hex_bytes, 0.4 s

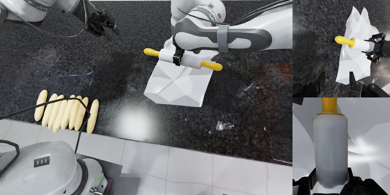R 80 663 520, 0 100 0, -40 0 -91, 60. L -201 493 541, 56 82 -9, 81 -57 -12, 50. Camera 717, -11 89 44, 99 13 0

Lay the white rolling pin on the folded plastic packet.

7FF7FD801800800800C988008008008008008006FB
